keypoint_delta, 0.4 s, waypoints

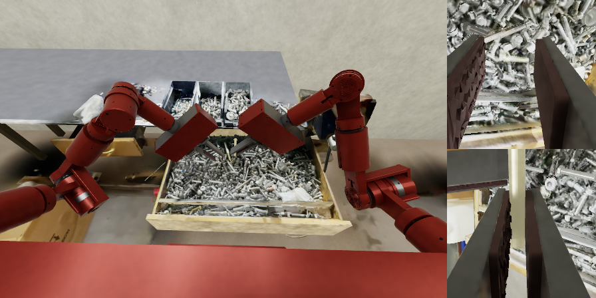R 34 429 327, -65 76 8, 76 65 0, 6. L -27 468 341, 59 80 8, 76 -58 29, 22. Base. Head 0 52. Camera 485, 0 79 61, 100 1 0

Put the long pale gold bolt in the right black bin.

R500465546545528537541514540 L521530501447535527461515503 B500500500
